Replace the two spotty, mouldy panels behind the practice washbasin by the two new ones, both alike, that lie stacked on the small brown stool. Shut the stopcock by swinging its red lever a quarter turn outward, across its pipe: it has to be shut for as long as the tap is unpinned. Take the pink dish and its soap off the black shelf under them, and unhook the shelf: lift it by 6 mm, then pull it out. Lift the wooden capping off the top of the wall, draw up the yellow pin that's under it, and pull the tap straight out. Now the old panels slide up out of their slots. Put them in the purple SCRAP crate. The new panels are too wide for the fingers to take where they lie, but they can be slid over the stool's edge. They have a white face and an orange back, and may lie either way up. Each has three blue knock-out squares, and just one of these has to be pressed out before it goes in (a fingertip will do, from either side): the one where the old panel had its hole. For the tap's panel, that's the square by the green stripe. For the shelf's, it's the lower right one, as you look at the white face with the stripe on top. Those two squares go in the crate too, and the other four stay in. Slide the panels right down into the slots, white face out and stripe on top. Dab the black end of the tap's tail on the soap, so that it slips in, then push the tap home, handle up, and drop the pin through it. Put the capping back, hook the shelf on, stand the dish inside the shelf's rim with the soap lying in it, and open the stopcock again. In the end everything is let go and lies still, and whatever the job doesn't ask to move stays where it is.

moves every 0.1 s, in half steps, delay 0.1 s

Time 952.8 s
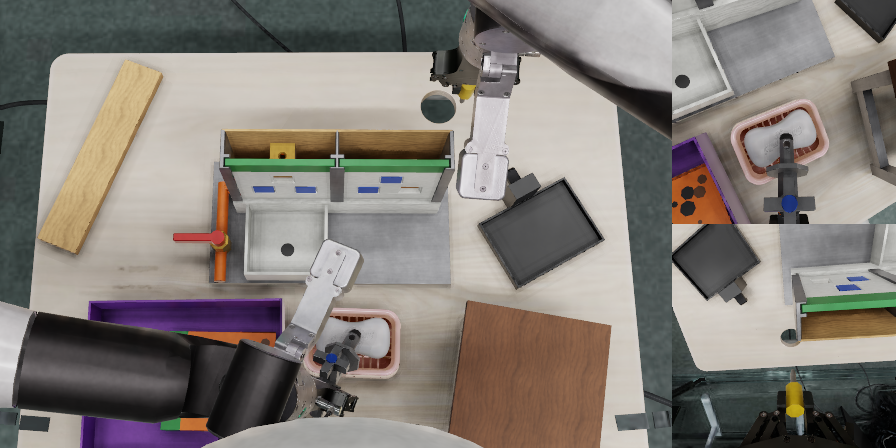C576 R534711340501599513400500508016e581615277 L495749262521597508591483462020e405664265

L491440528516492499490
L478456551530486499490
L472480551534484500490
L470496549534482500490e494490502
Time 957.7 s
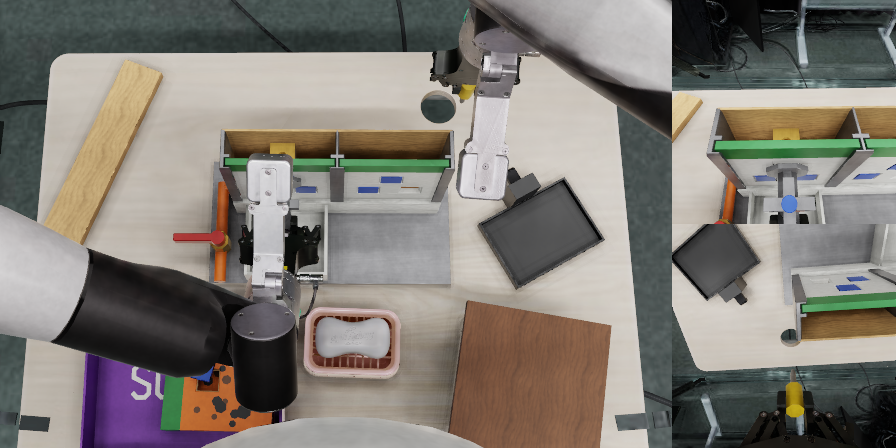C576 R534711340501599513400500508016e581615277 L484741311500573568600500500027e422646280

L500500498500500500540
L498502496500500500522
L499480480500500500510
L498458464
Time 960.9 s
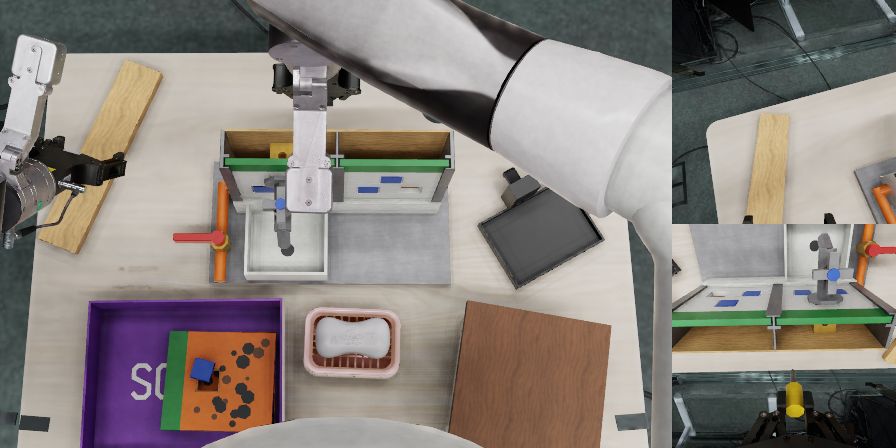C576 R491711336500599513400500502016e551620283 L424742334515583553596501473069e381636250

R454512466 L480550533494508502500
R448514456 L478556535494508502500
R464510470 L485540519496506502500
R485522487 L492540508496504502500
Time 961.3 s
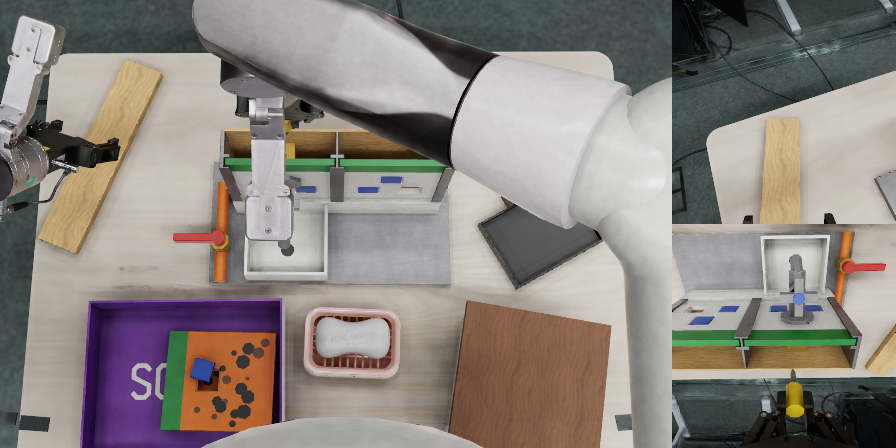C576 R483712330500599513400500502016e546621283 L420750341517585550595500468069e385639256

R498530496 L498542504
R502532498 L500542500496504502500e515530511
R502526500e504524504 L500536498e510526506
R502522500e506524504 L500528500
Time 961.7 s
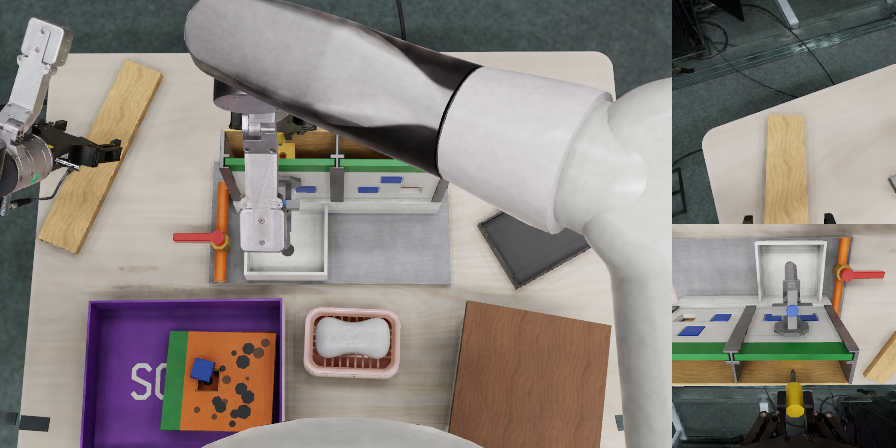C576 R482717330500599513400500501016e545623283 L420756343517586549594500466069e388643259

R500518496 L502524498498502502500
R502514500 L502520498
R502514500 L502520498498504500500
R500514500 L500520498
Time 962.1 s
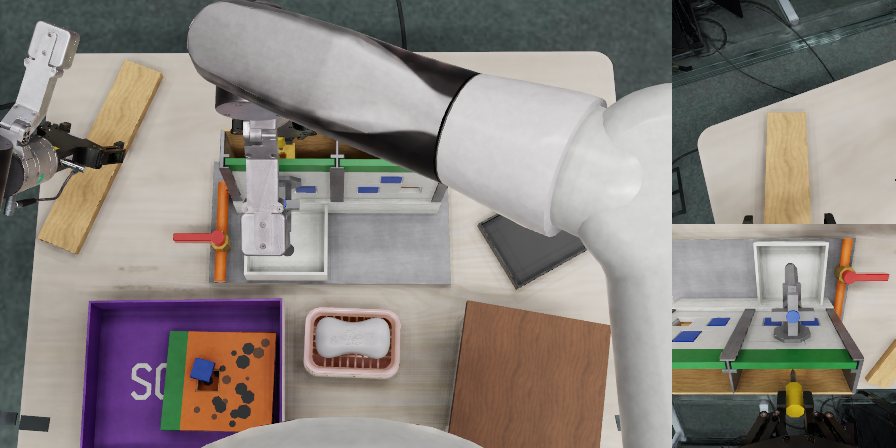C576 R482720329500599513400500502016e545626283 L420759344518586548593500465069e390646260

R500514500 L498522498
R502510500 L500516496
R502506500 L502510494
L502506494
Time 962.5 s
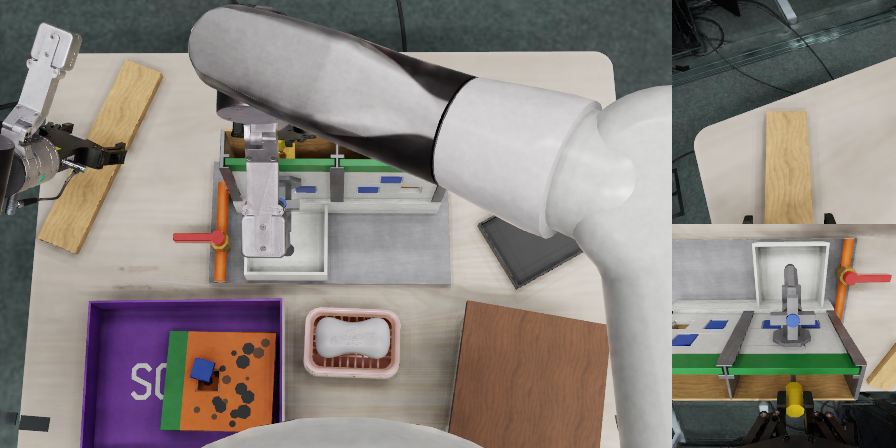C576 R482722329500599513400500502016e545627283 L420761344518586548593500464069e391647261

L502506494
L502506494
L502506494
L502506494
L500504496
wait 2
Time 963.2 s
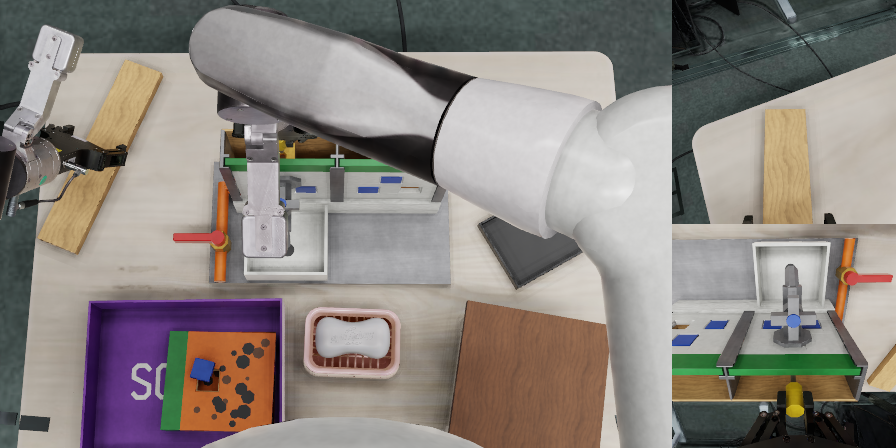C576 R482722329500599513400500502016e545627283 L420762343518586547593500464069e391647261

hold
R500508500500498500490
R500516500 L500502500
R500522498
R500524498
R500524498 L498514500
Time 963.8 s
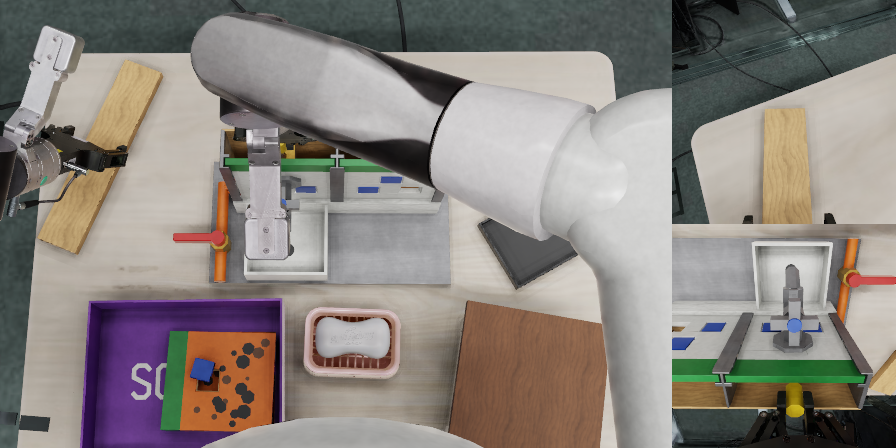C576 R482726329500599513400500500016e544630283 L420762343518586547593500464069e392648261

R502524500e506528502 L498528500
R500514500e508524502 L500522498
R500510500 L502520498
R500506502 L500520500
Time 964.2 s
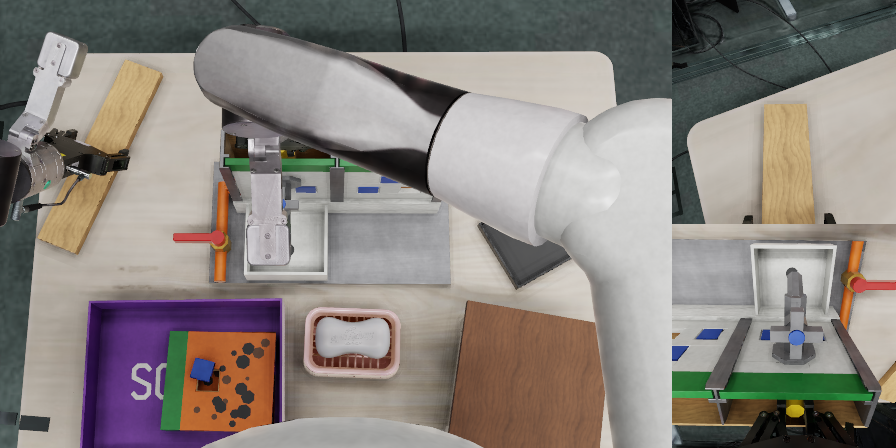C576 R482730329500599513400500500016e544633284 L420766344518586547593501464069e393650262

R500506500 L502520498
R500506500 L500516500
R500506500 L502514500
R500506500 L500514500
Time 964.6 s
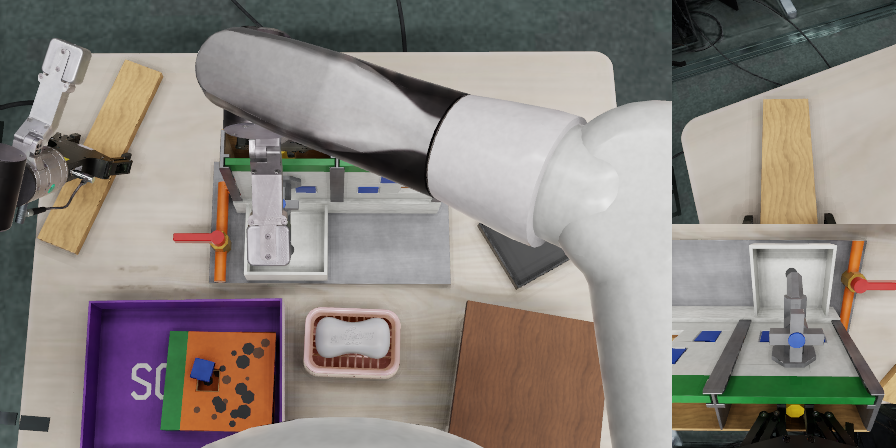C576 R482731329500599513400500500016e544635284 L420770343518586547593501464069e395653263

R500506502e506516500 L502514502
R500504502e506516502 L500510502
L502504502
hold
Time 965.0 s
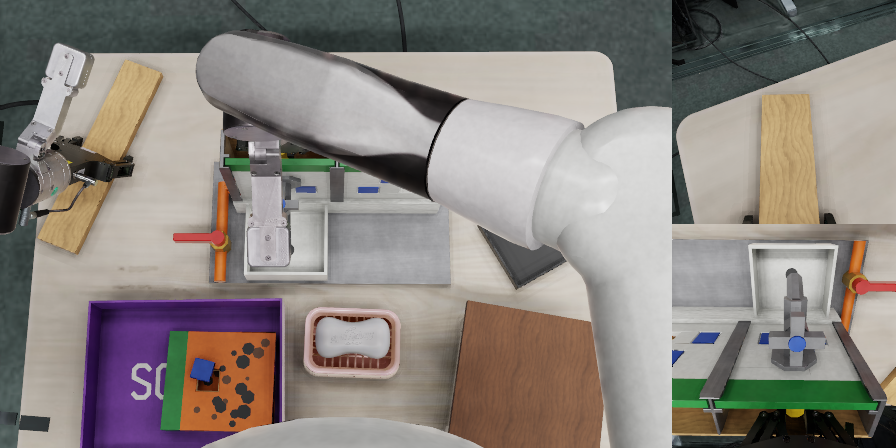C576 R482732329500599513400500500016e545636284 L420772343518586547593501464069e396654263

hold
hold
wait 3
R502498500500500500537 L500500500498500500474
R502498500500500500537 L500500500498500500474
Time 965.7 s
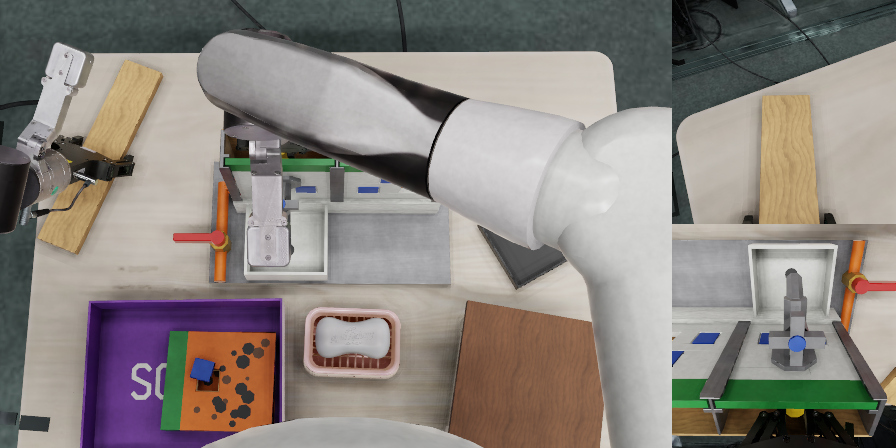C576 R482732329500599513400500501023e545636284 L420772343518587547593500464061e396654263

R500500500500500500529 L500498500500500500482
R498500500500500500510 L500498500500500500488
R498468500 L500498502500500500488
R498440496 L498498502500500500488
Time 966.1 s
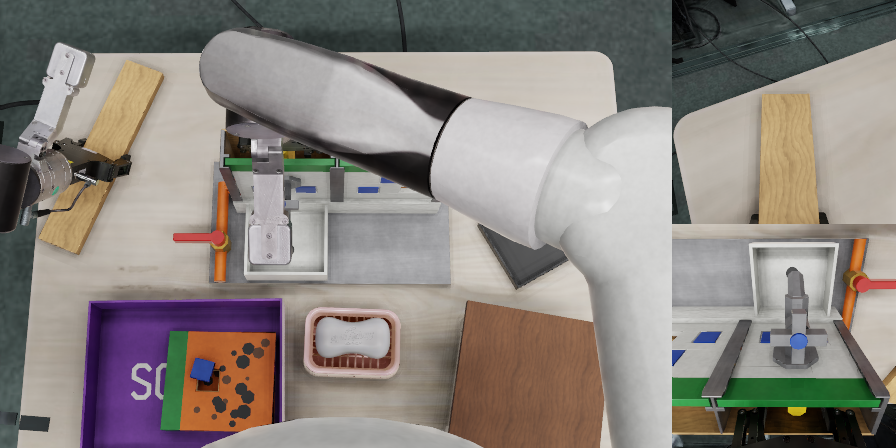C576 R483730329501599512400500501051e546635284 L420772343518587546593500464055e396654263

R498452502
R516462501498512504500
R534460494492524508500
R548468500492532510500
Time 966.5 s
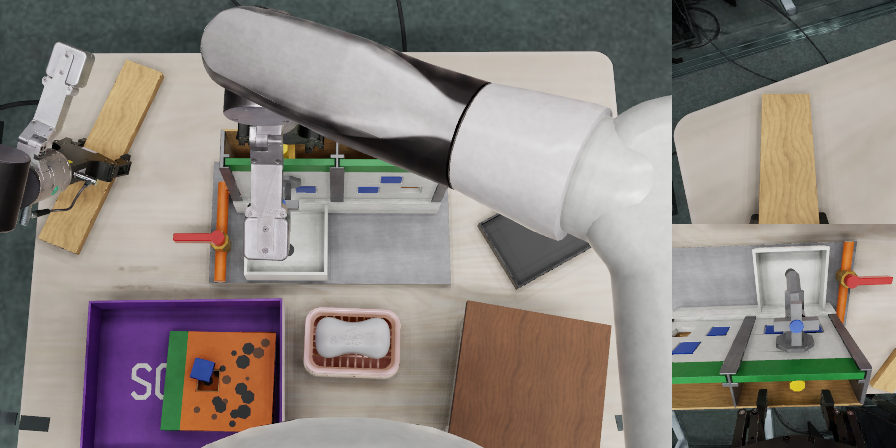C576 R485721328498600510400497510051e551631284 L420772343518587546593500464055e396654263

R554488499492536510500
R556498495490536510500 L498470500
R554498495490536510500e556482493 L498440500
R546498496492532508500e544478494 L498424502502504502490
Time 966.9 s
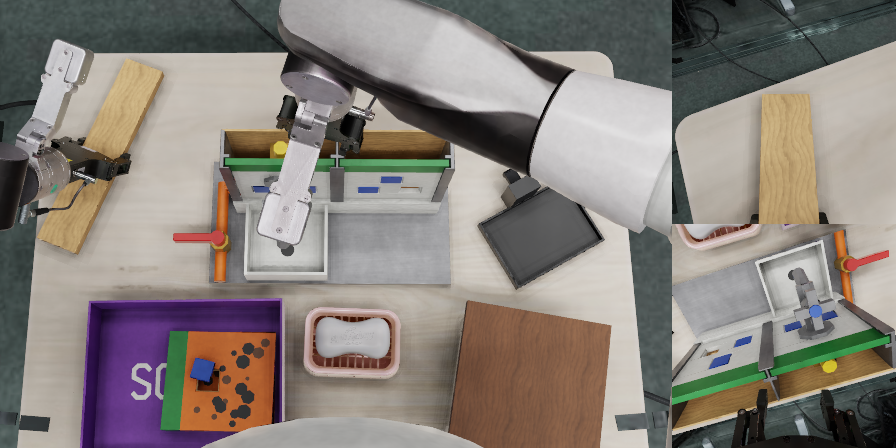C576 R495719328493600505406492533051e562629284 L421769343518587546593499464055e395652263

R542496500494526504500 L502424498502510502490
R536498498494522506500 L504426494502510500490
R524500499496514504500 L502452498
R522500497496516504500 L504452494500512500490
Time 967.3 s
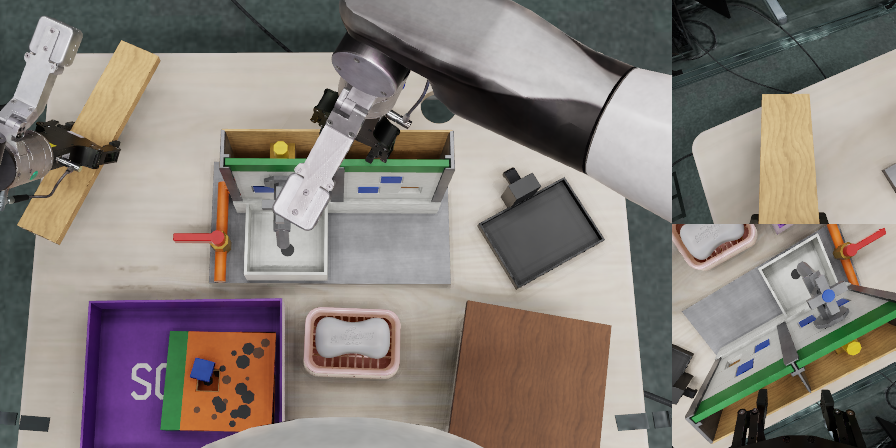C576 R503719328489599502414489550051e571627282 L421753343521586546591500459055e387641258

R526500493494520506500e528486493 L509440486500520500490e473474471
R534500496494522508500e533484488 L510426490502520500490e470470465
R526498501498514504500 L508452494502512500490
R534498498494522504500 L508450496502514500490
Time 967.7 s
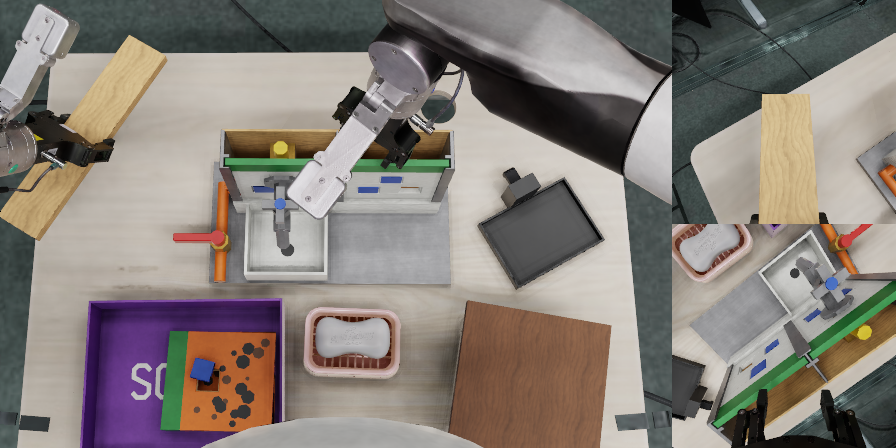C576 R508719327485599501422487562051e577626281 L423742340526587543585500448055e383636254

R544500494490532508500 L511440487500520500490
R534500498494522506500 L506456496502512500490
R532500496494522506500 L510458494500514500490
R540500492492530510500 L515448483500522500490
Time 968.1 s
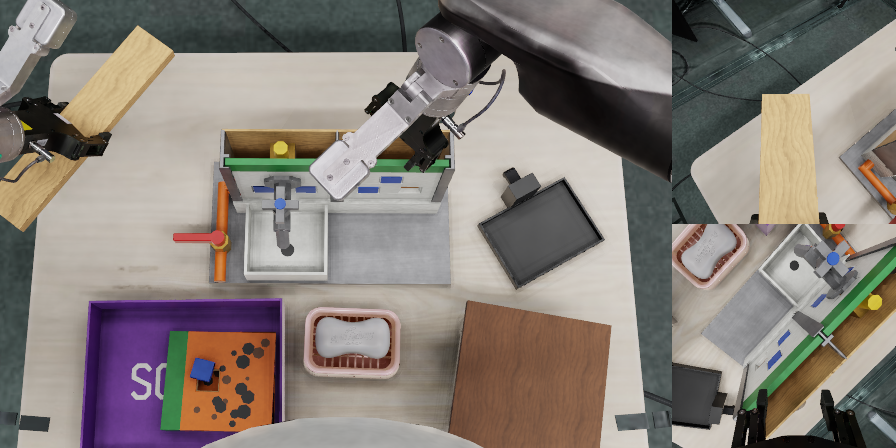C576 R515718326480598499435488575051e585626278 L426733337531587538578500438055e381631251

R554500493490536510500 L523436489502524500490
R554500493490538510500 L529444489500522502490
R552500495490538510500 L540454490502524500490
R554502493490536510500 L544462490502526500490e500496500
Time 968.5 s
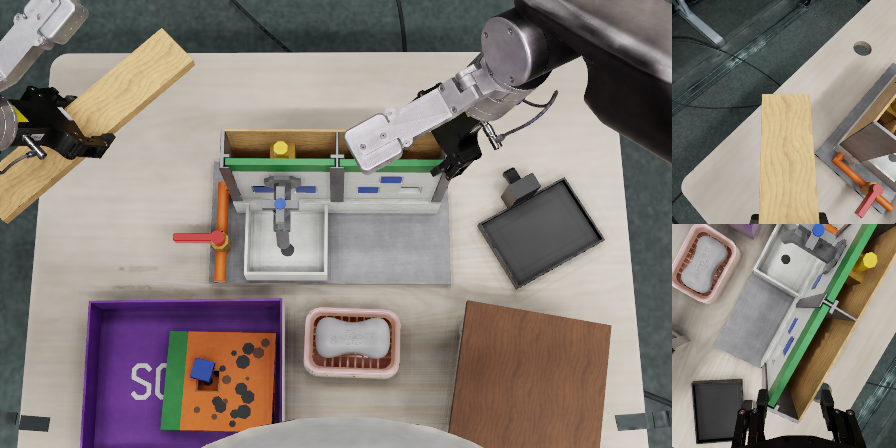C576 R526718326472596499459489591051e596628272 L432722335538587533566500425055e380627250

R552502493491536512500 L552472489500524500490e506498510
R552504493491538512500 L560476491500524500490
R550510494492538510500 L568486491500526500490
R546514494495536512500 L572490493502526500490
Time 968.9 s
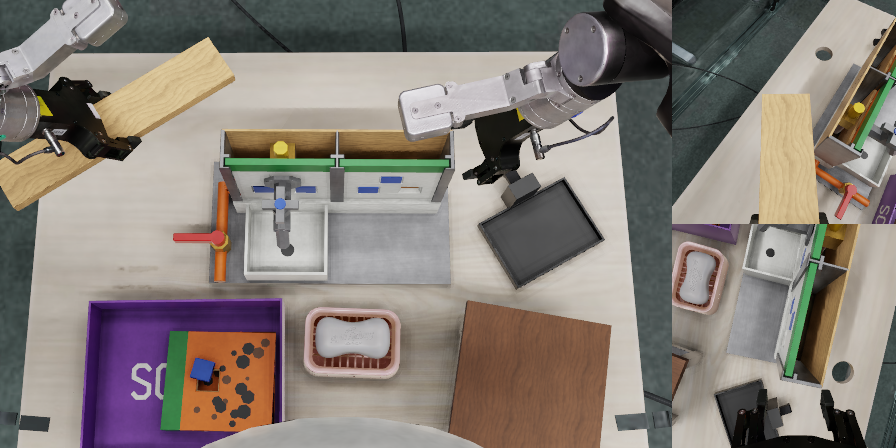C576 R536719325465593502486492599051e605630264 L443717333543587526552500415055e383626253

R544518492495536512500 L574496492502524500490
R544522492495538512500 L576498492500524500490
R524514493496522506500 L546502496500516500490
R524520493498522506500 L544502498500516502490e517512521
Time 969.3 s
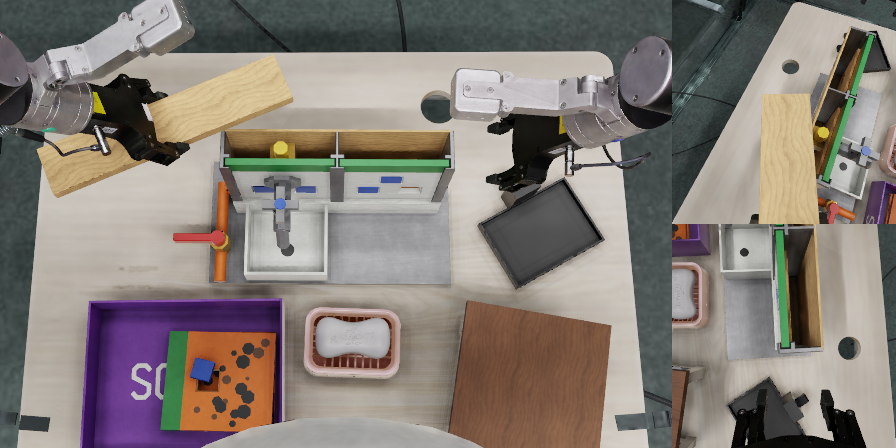C576 R544722324459591509510495599051e613633257 L456716331546586519538500408055e387625259

R526524495500530510500 L560504495500520502490e525514529
R524522491498522506500 L550502494500514498490
R520524493498522508500 L546504494500514500490
R522532497503532512500 L560504495500520500490
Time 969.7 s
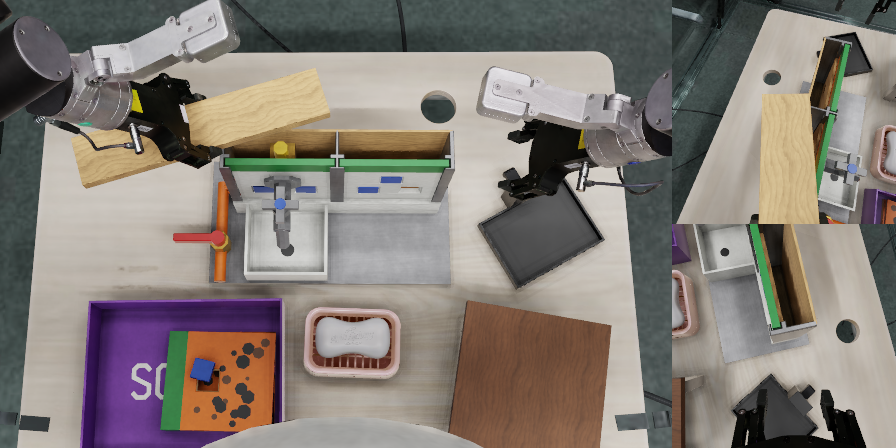C576 R548726325456588518527495596051e616636251 L465716331548587514529500404055e392627264

R522530491500522506500 L548502494500516500490
R515532487500520506500 L544502496500514500490
R516540495504530510500 L560502495500520500490
R515534489500520506500 L548502494502516500490
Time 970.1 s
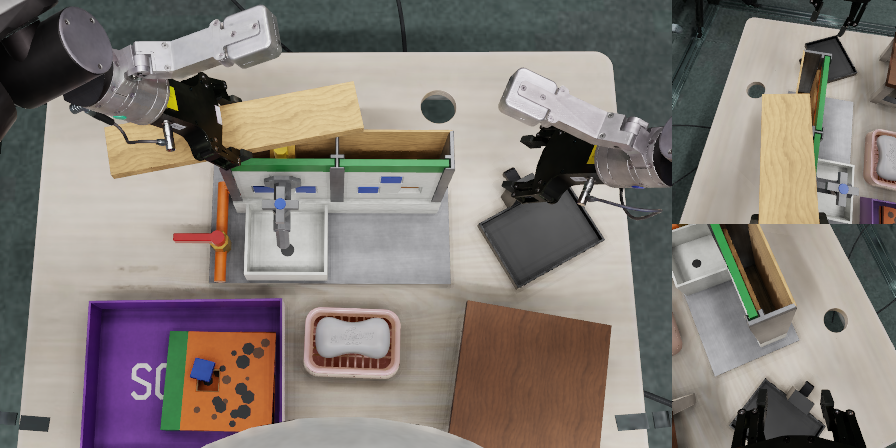C576 R553732325455584530547494588051e619639246 L477716330549587508515500401055e398627269

R513536487500522506500 L546504496502514500490
R514544495504532510500 L560504495500518500490
R511538487500520506500 L548502494500514500490
R511538487500520506500 L544508496500510500490
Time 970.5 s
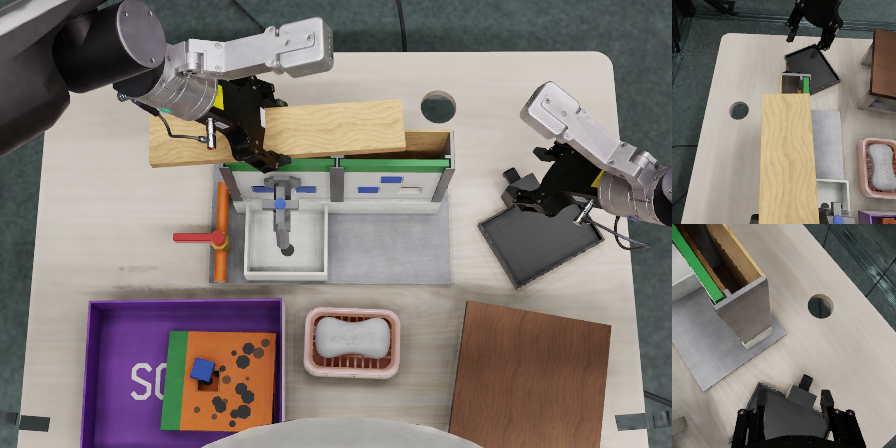C576 R556740323457582538561495579051e621642242 L487716329550586503505500400055e405628274

R514540495506530510500e505526482 L550514498500512500490
R511538487502520506500e503522484 L544512494500510500490e527522515
R509538486500518506500 L530512497e516522509
R512534495502524508500 L528514497
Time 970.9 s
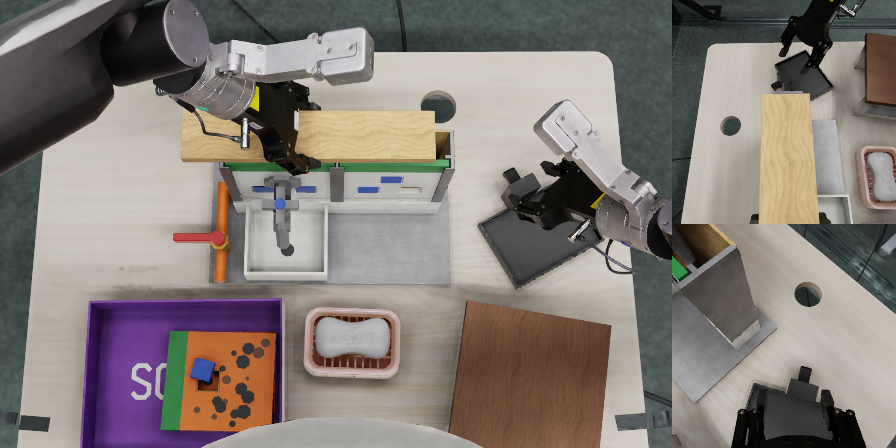C576 R559746324461578549574495567051e621646240 L494719328550587500501500400055e410630277

R511538489500522508500 L526514499
R504524492500510504500 L516510499
R502520494500508502500 L512508499
R502518498502512504500 L512508499
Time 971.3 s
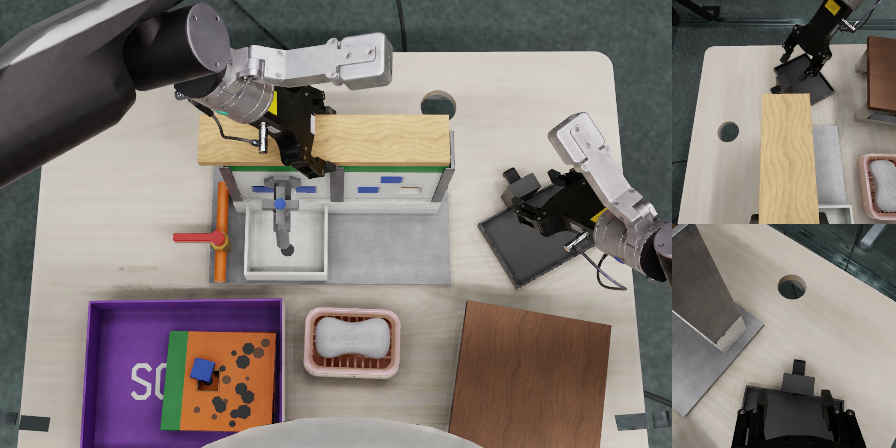C576 R561751324464576554581497558051e621648239 L498721328550587500500500400055e413632278

R502520494500512504500 L512508499
R502518494500510504500 L512506499
R502516496502508504500 L512506499
R504516496500508502500 L510506500
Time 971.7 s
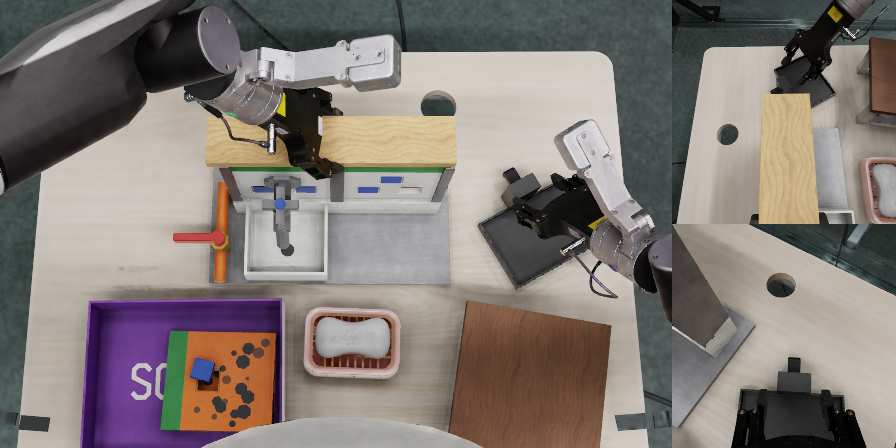C576 R562753323466574558585498552051e621650239 L499722328550587500500500400055e414633279

R502518494500510502500 L510506498
R498510496500506502500 L508504498
R496506494 L504502500
hold
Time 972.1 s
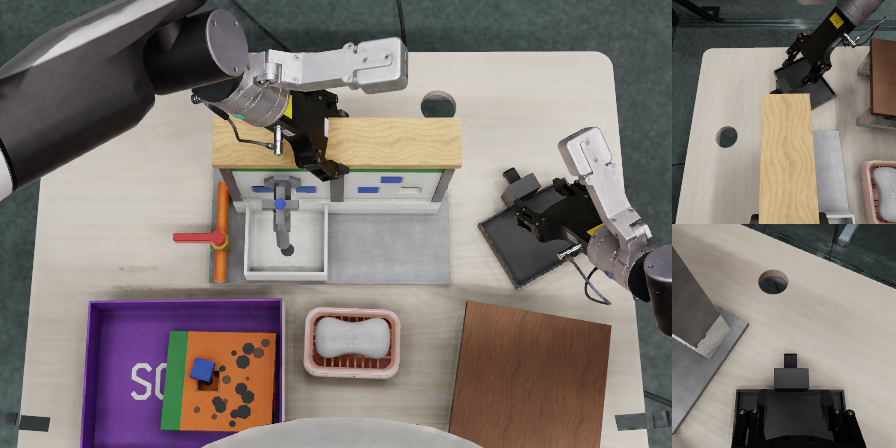C576 R563756323468573560588499548051e620651240 L501722328550587500500500400055e415633279

hold
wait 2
R494518504 L502510498
R492530510 L500516498500502502490
R492524506 L498514500
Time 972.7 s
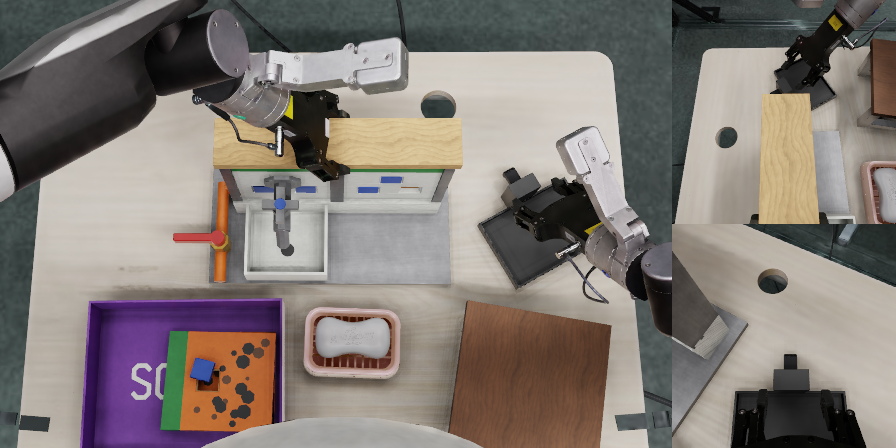C576 R562758324468573560588499548051e619652241 L501724328550587500500500400055e415634279

R494518504 L498510500
R496518506 L498510500
R494520506 L498510498
R494518506 L498510500
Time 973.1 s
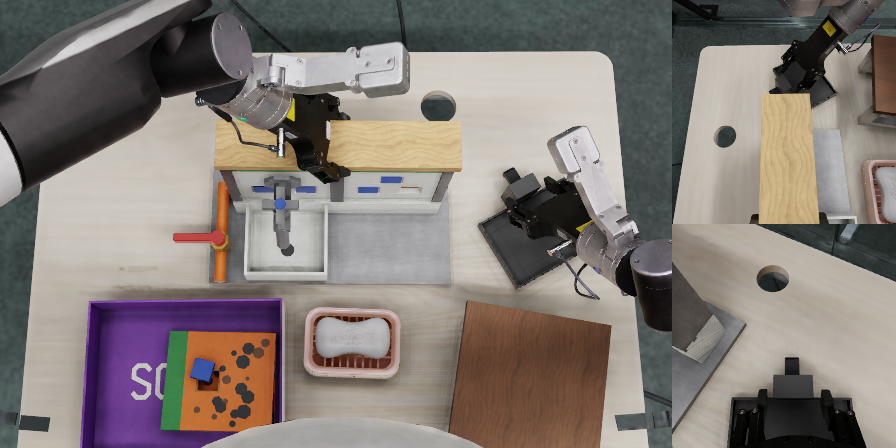C576 R561762326468574560588499548051e617655243 L501725328550587500500500400055e416635280

R496512502 L498508500
R496510504 L496510500
R496510506 L496512500
R494512508 L498512500
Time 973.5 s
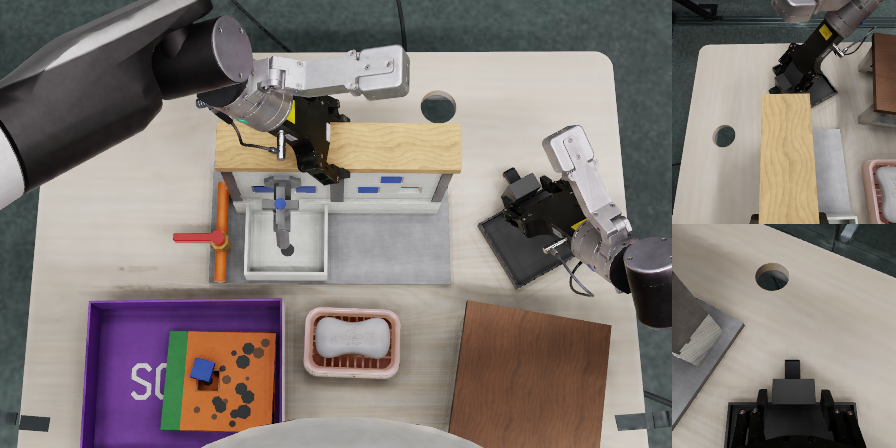C576 R560764327468574560588499548051e616657245 L501727328550587500500500400055e416635280

R496508504 L498508500
L498504500
hold
hold
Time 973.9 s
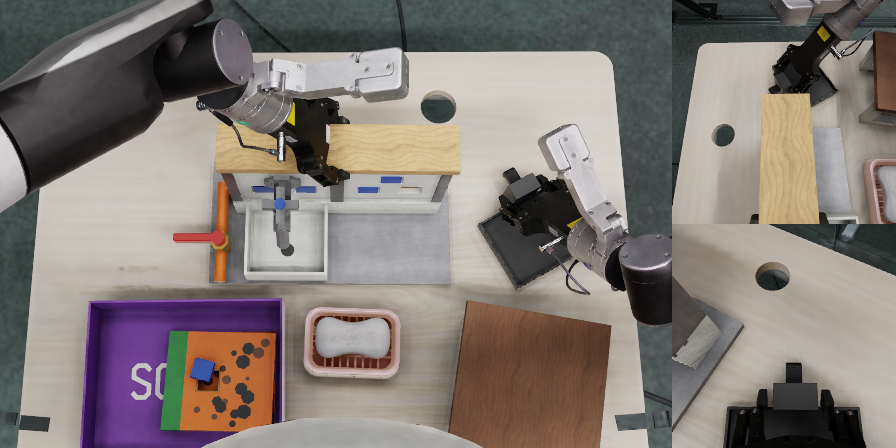C576 R560765327468574560588499548051e615658246 L501727328549587500500500400055e417636280

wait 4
R500500500500500500474
R500498500500500500474
R500498500500500500483
R500500500500500500488
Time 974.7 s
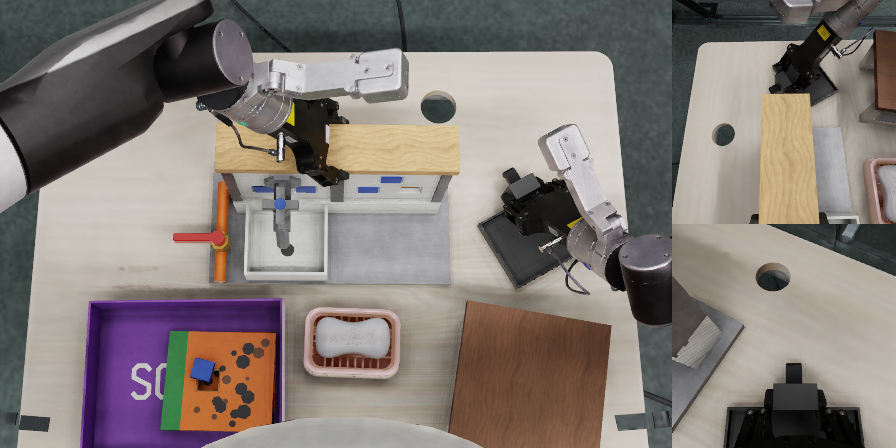C576 R560765327468574560588500548038e616657245 L501727328549587500500500400055e417636280

R500472500500500500488
R500444500500500500488
R498408506502504500490
R496388504502508500490
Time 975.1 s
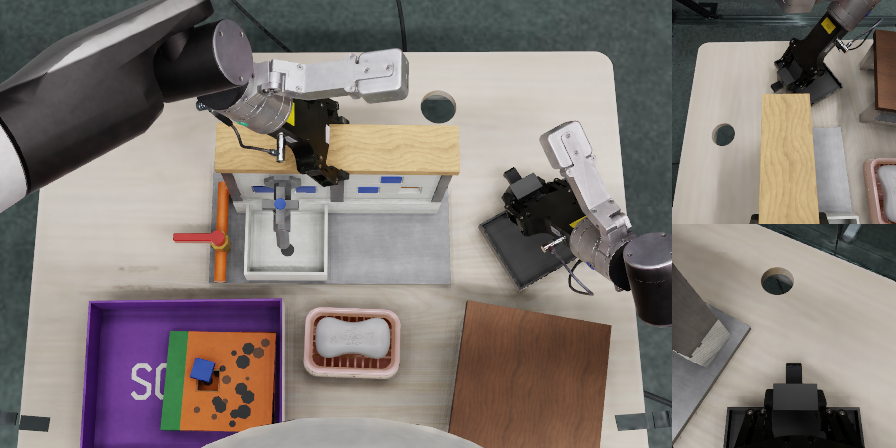C576 R559757326469575559588500547038e618653243 L501727328549587500500500400055e417636280

R484386495502514500490
R477394485500520498490
R462428468500526500490
R456458460502532502490
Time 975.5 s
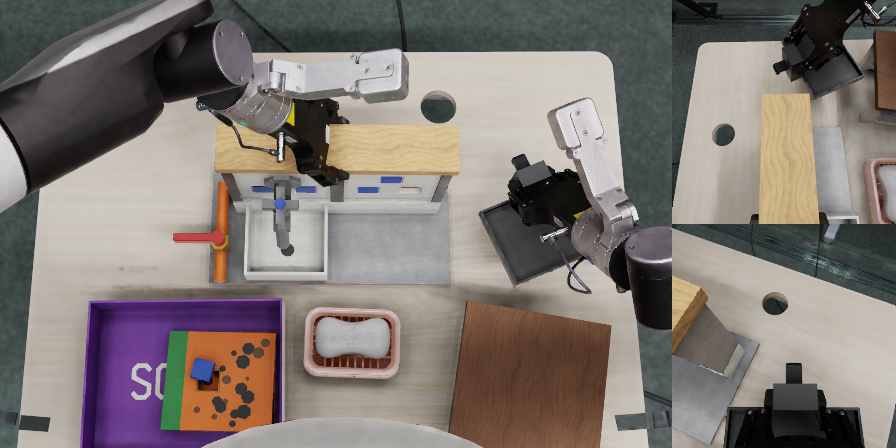C576 R556737323480575563595498532038e622648238 L501727328549587500500500400055e417636280

R449484446500534502490e487536513
R445492447500532502490e479548523
R437498447498530504490
R434498453500528502490
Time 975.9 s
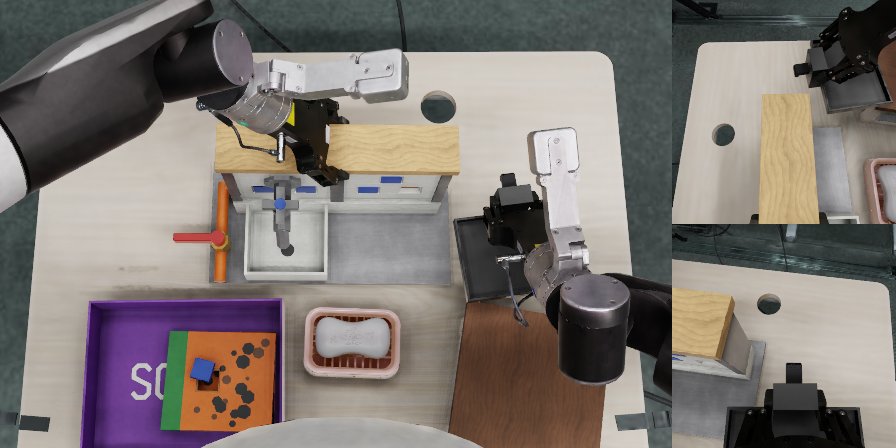C576 R548735313497575566600498506038e617655243 L501727328549587500500500400055e417636280

R423498472500518502490
R415500484498510504490
R420498498500506502490
R420498500500504502490
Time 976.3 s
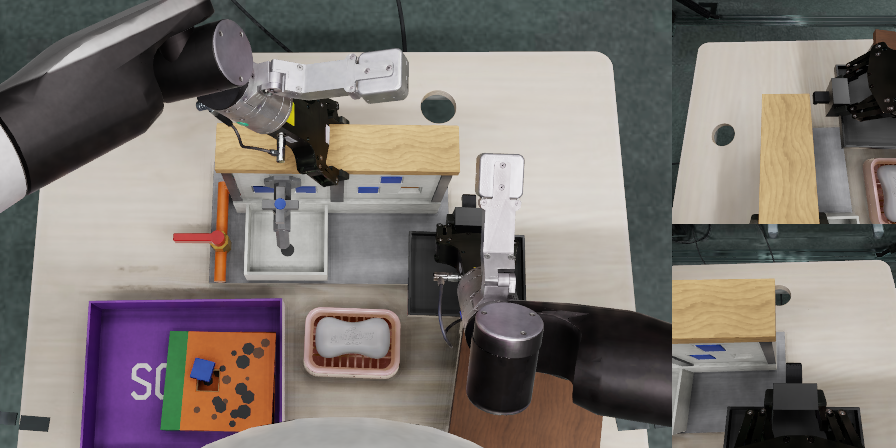C576 R533735308505575566600499495038e604660256 L501727328549587500500500400055e417636280

R420500502502506502490
R425486518508504498490e346362660
R450494536514496493490e380418594
R467518532512492495490
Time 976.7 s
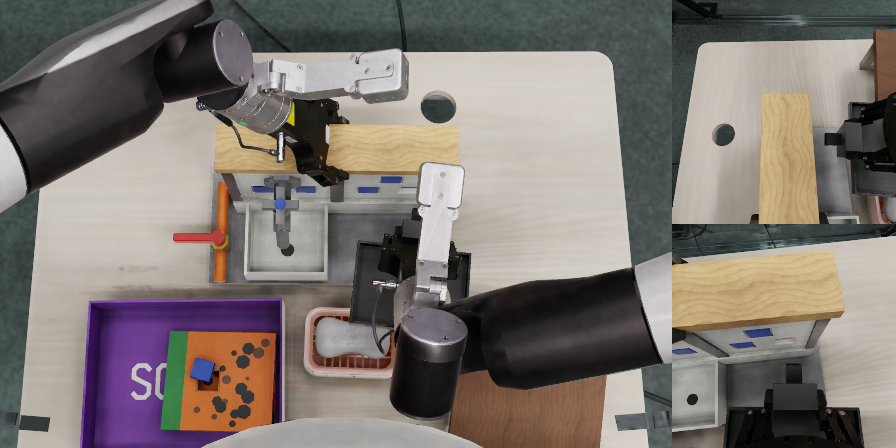C576 R519737308505575566600501491038e586651275 L501727328549587500500500400055e417636280

R490528508
R496528500
R500528504502498500490e482500507
R502530502e480498507
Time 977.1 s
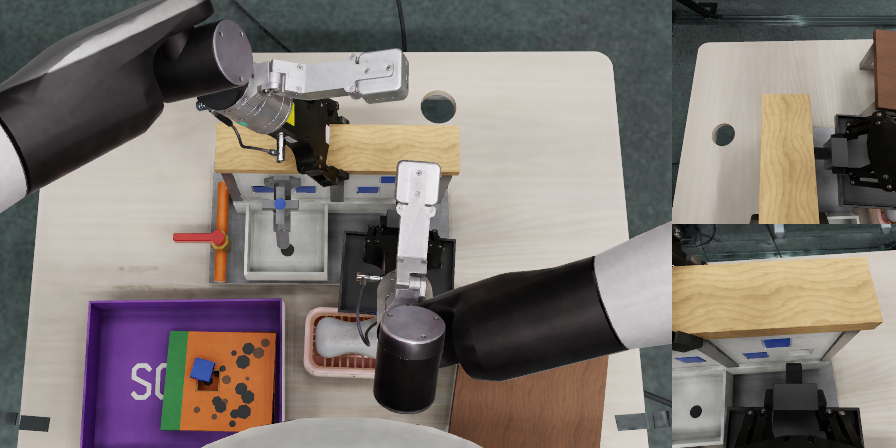C576 R518743309506574567600500492038e580651278 L501727328549587500500500400055e417636280

R500520506502496498490
R500512506
R504506506
R508504508
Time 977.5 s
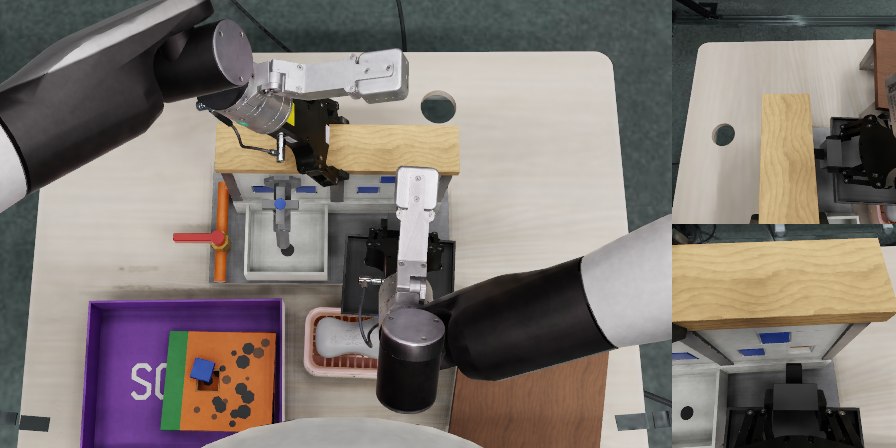C576 R518747310505574567600499493038e578651279 L501727328549587500500500400055e417636280

R512504509500498500490
R515504511
R515502511
R508500510
